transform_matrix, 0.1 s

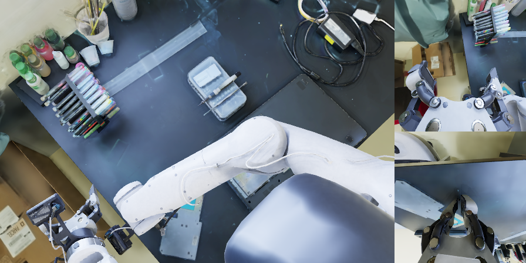R 337 123 11, 0 0 -100, 100 -3 0, 6. L 457 241 217, 80 -12 -59, -14 -99 1, 121. Camera 221 56 1264, 15 -14 -98, -67 -74 0
right matrix: 0.035 0.999 0.000 0.337 0.999 -0.035 0.002 0.123 0.002 0.000 -1.000 0.011; gripper: 0.006
left matrix: 0.589 -0.141 0.795 0.457 -0.079 -0.990 -0.117 0.241 0.804 0.006 -0.595 0.217; gripper: 0.121

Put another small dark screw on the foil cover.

right matrix: 0.033 0.999 0.003 0.337 0.999 -0.033 0.000 0.123 0.000 0.003 -1.000 0.011; gripper: 0.000
